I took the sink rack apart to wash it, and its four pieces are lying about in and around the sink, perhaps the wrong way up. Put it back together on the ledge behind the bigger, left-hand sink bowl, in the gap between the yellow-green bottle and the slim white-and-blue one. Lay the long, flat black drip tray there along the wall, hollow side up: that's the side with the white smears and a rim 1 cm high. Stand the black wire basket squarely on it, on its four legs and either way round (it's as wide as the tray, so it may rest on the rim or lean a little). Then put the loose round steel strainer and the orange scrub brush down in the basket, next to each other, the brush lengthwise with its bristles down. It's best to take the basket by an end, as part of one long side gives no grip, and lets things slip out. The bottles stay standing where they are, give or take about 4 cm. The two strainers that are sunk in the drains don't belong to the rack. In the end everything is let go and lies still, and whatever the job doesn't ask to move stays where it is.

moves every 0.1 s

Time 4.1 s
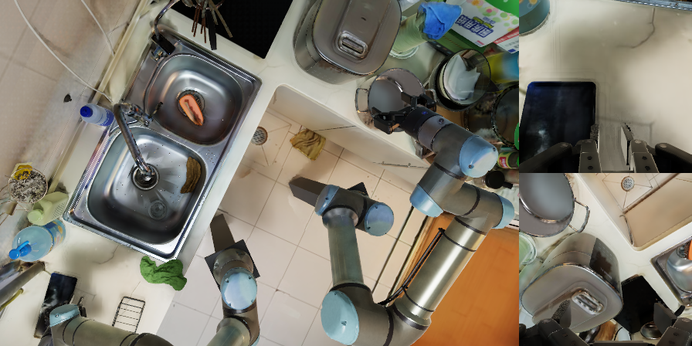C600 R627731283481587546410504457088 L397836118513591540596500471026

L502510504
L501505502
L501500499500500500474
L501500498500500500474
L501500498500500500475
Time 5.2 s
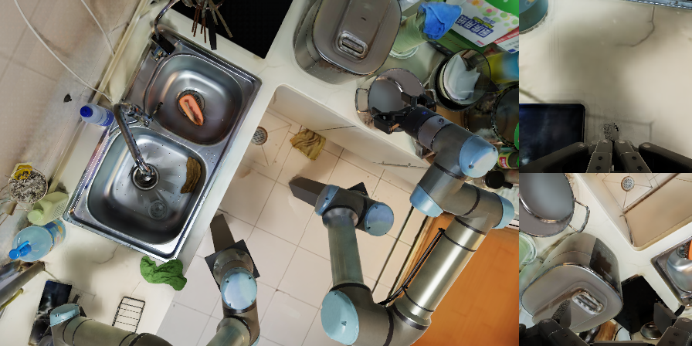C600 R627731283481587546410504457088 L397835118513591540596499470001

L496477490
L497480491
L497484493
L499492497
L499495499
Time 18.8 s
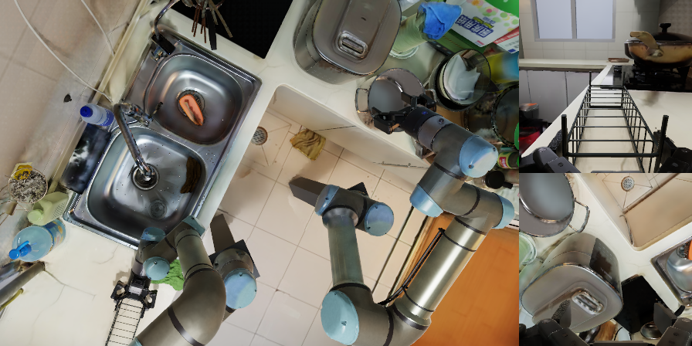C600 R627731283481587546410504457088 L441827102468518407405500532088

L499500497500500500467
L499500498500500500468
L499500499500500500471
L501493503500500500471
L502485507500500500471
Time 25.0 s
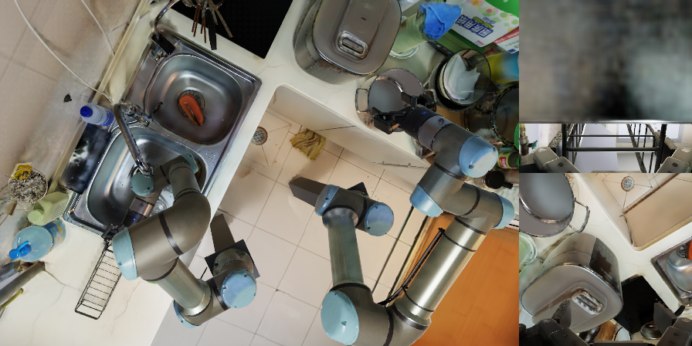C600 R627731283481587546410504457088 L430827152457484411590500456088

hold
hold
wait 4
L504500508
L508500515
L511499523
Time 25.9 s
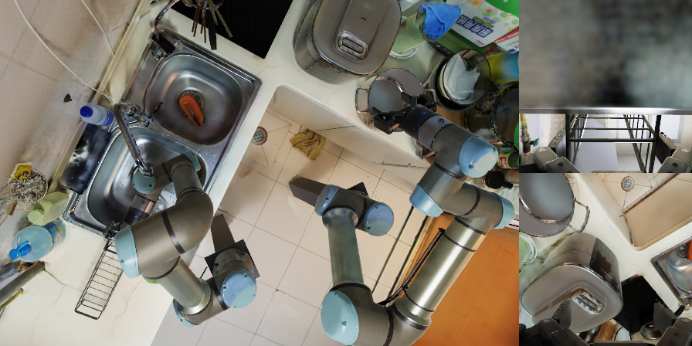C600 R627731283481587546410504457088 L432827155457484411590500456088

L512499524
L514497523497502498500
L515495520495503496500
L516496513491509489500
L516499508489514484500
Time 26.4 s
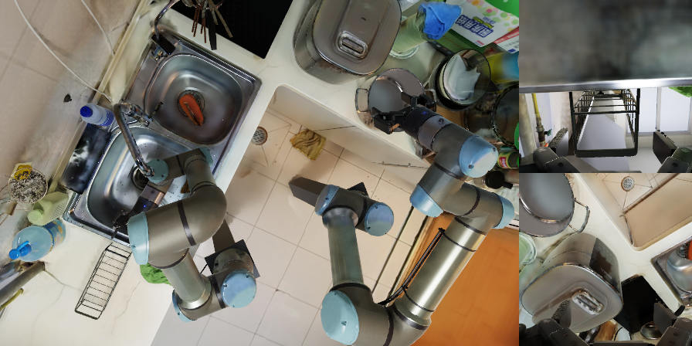C600 R627731283481587546410504457088 L439825164449482416586489450088

L511493502494517479500
L506486499501516477500
L500476495508514475500
L498472494511514474500
L495469491513512475500
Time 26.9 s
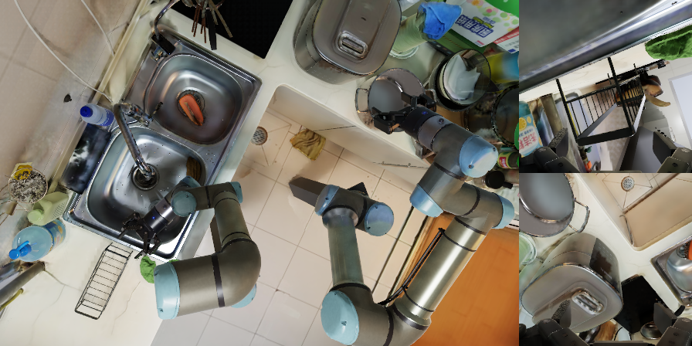C600 R627731283481587546410504457088 L440817163428511431562465430088

L494470489514512476500
L492473486513511478489
L492475485512510479489
L491479483510510481483
L491482481509510483492
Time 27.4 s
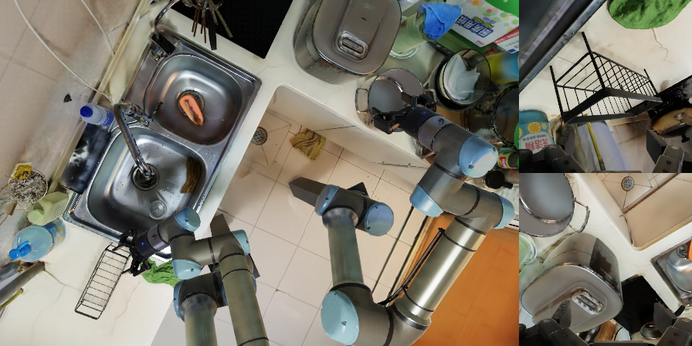C600 R627731283481587546410504457088 L437805156428548450535464414074

L491486478508510485487
L491489477508510486492
L491493475507510487486
L490495474506511489492
L489497472505511490486
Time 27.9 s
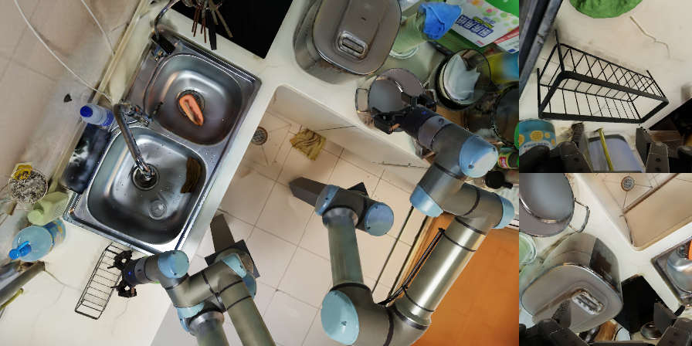C600 R627731283481587546410504457088 L433801145433568469513470406057

L489499470505512490493
L488501466505513490485
L488503464505514490491
L486504460505515490482
L485504458506515490490
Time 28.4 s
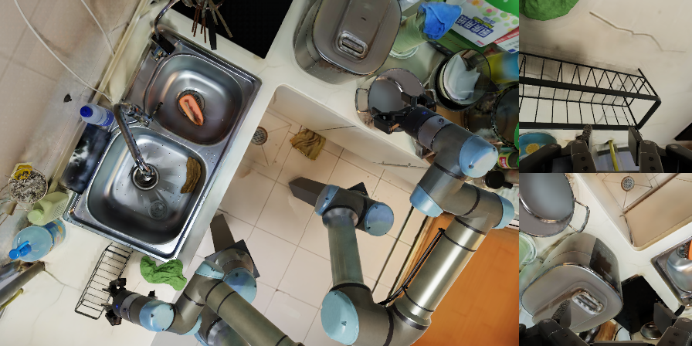C600 R627731283481587546410504457088 L427802129440580490488478403037

L483504452508517488479
L483505449510519487488
L482507453510518488488
L484510459509516490500
L486512475506510493500
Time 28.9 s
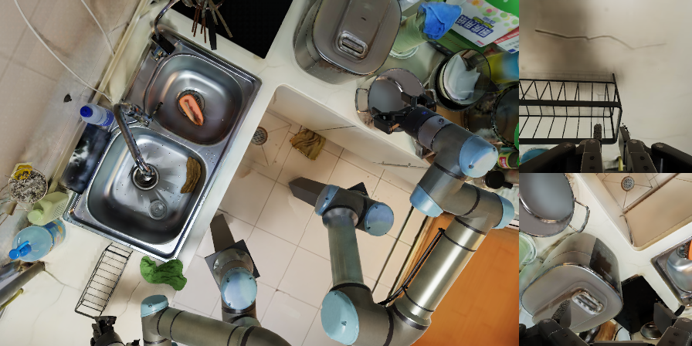C600 R627731283481587546410504457088 L420804109456588516460497409020

L489514484504507496500
L494510495501502498500
L497505497
hold
hold
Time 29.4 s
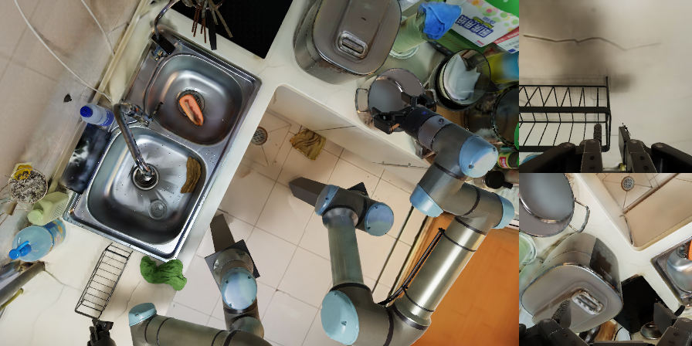C600 R627731283481587546410504457088 L418807107459589520456500410020

hold
L496508502
L492516503
L489524505
L488527505
L490524505
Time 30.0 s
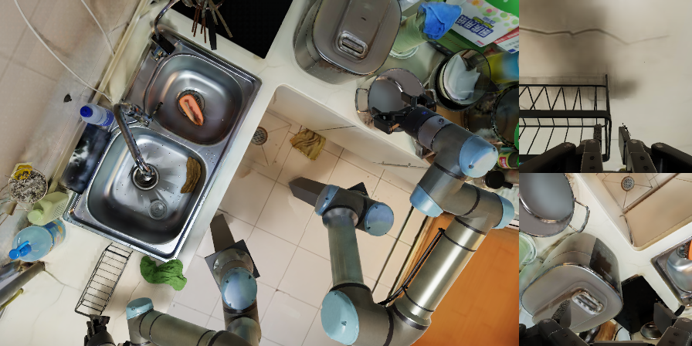C600 R627731283481587546410504457088 L413815108459589520456499410020

L493520504
L497510502
L499505501
L502501499500501500480
L502500499500501500480
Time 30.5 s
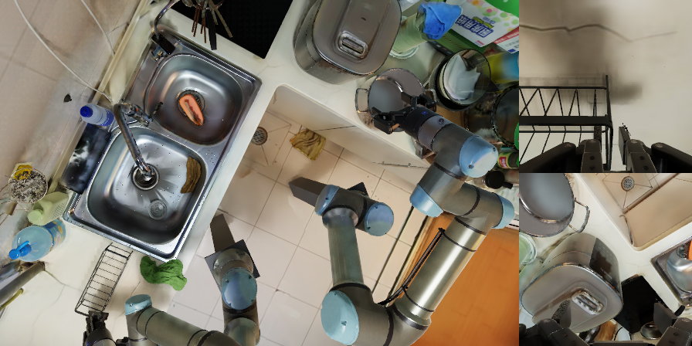C600 R627731283481587546410504457088 L412819109459589520456499410013

L502500499500500500480
L501500499500500499494
hold
hold
L504491498
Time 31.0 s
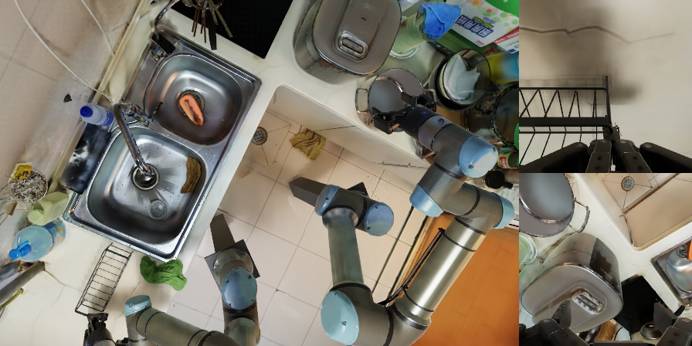C600 R627731283481587546410504457088 L412819109460589520455500411003

L507481497
L508475496
L506478497
L503488498
L501495499
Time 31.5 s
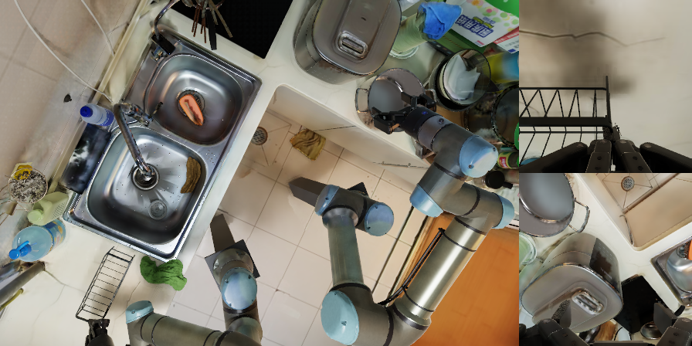C600 R627731283481587546410504457088 L415811108460589520455500411003

hold
hold
L505494501
L511488503
L514485516
L512487528500499499498
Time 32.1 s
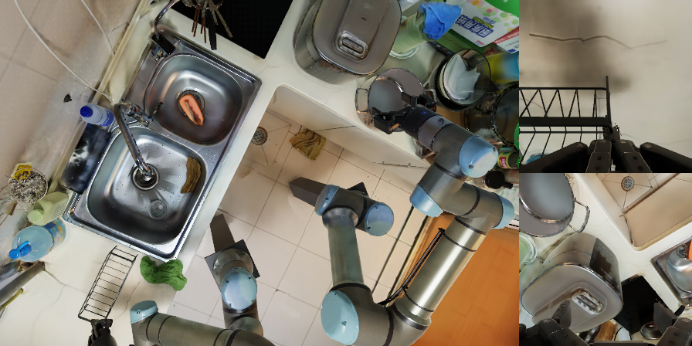C600 R627731283481587546410504457087 L418807111460589520455500410003

L508491547
L506494557500498498498
L505496568
L505497571
L506498573500499498498
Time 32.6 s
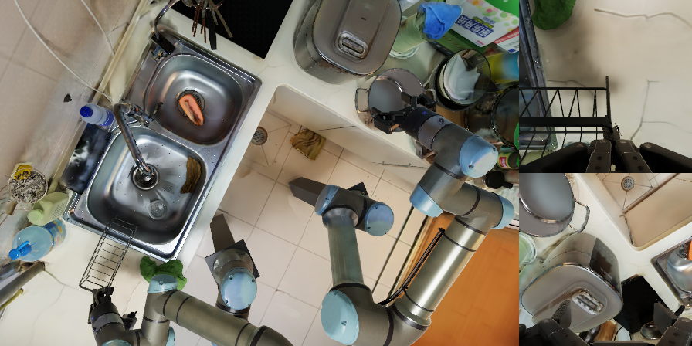C600 R627731283481587546410504457087 L421804139461590519457501410003

L506499573
L509501572500497498498
L512502572500496499498
L513504571499495498498
L511505571499495498498
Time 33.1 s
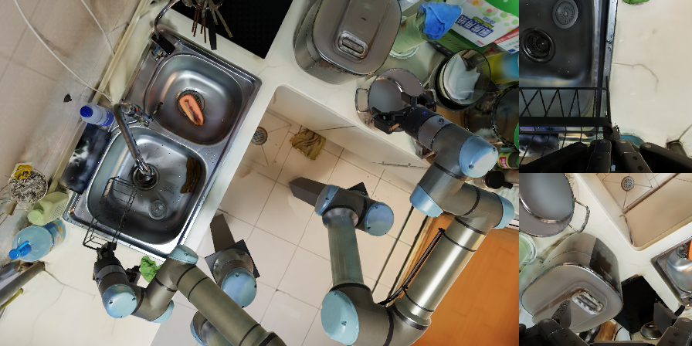C600 R627731283481587546410504457087 L425805172463591517462502407003

L501506566499497499498
L493506562
L476506556499502501498
L465505555500504501498
L454507549500505502498
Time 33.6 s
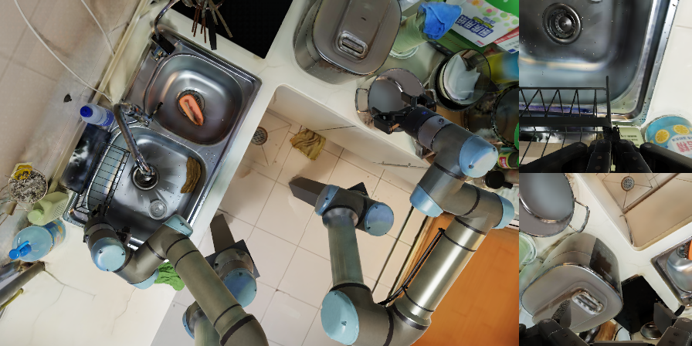C600 R627731283481587546410504457087 L416807199463591516461501408003

L451508544501506502498
L453509534500505502498
L457509528500504501498
L470509518
L478508512
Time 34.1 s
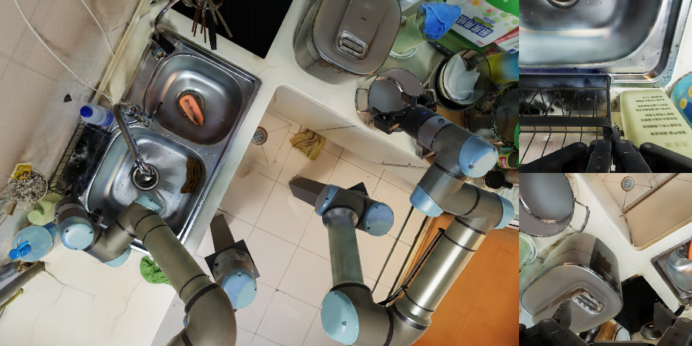C600 R627731283481587546410504457087 L397811213462590519456500410003

L490505505
L495502502
hold
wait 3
L500504500
L500507500
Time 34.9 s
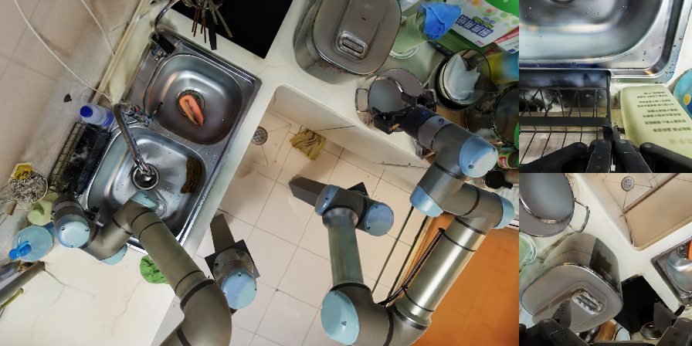C600 R627731283481587546410504457087 L395812214462590519456500410003

L501510500501500499498
L501510500
L501507500
L500503499
L501501499
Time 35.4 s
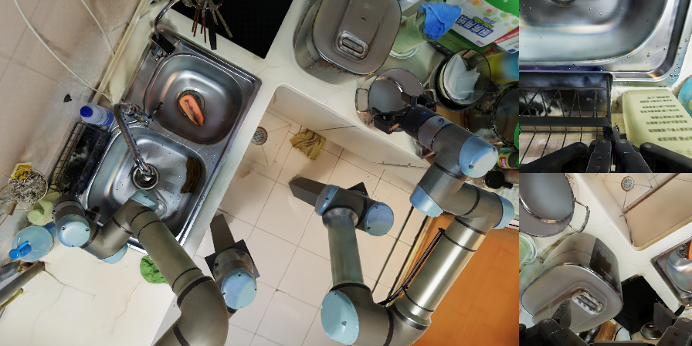C600 R627731283481587546410504457087 L395815214462590520456501410003

hold
L501500499500500500516
L501498500500500500516
L501498500500500500516
L501499500500500500506
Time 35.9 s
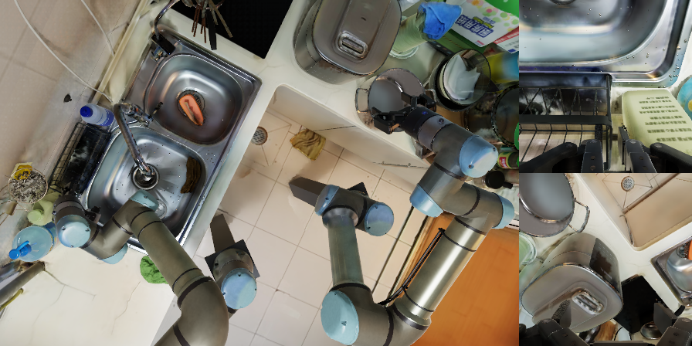C600 R627731283481587546410504457087 L395815214463591520456501410018

L501499500
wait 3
L504490499
L506482498
L512475495500499500500
L515475493500498500500
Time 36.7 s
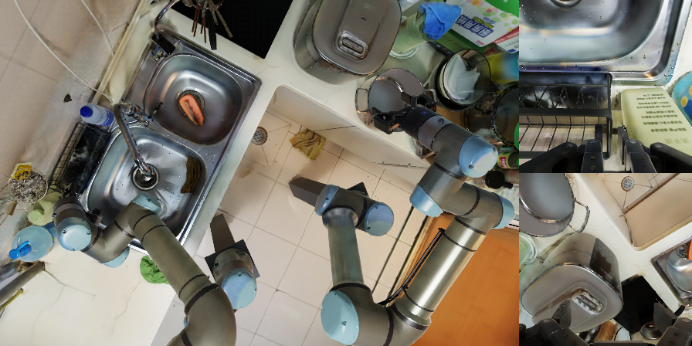C600 R627731283481587546410504457087 L398808213462591520456501410018

L524486490501494500500
L530498487501492499500
L541518483501487498500
L546528480501483498500
L550543480501479497512
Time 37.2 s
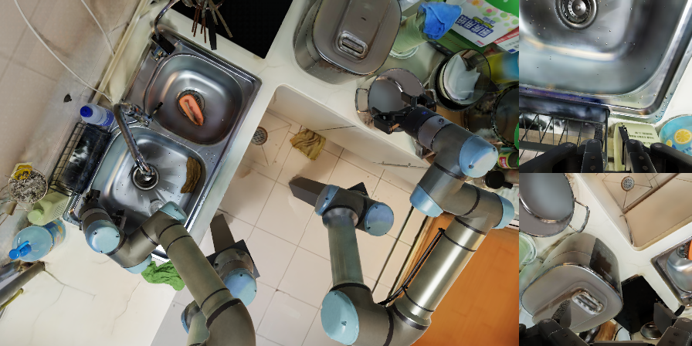C600 R627731283481587546410504457087 L415813206461591514474504403018

L550548481500478497512
L549555483499478495529
L547558484498477495519
L544560485498477495534
L544561485498477495523
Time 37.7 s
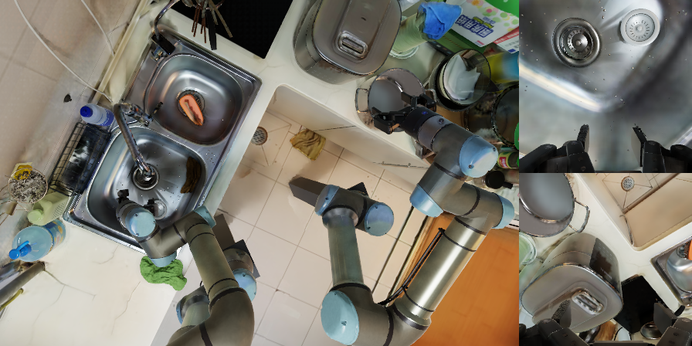C600 R627731283481587546410504457087 L437839198466594499511503401053

L545560484499478495533
L546559483499478496523
L548556482499480497523
L548553481499482498514
L540549482499486498507
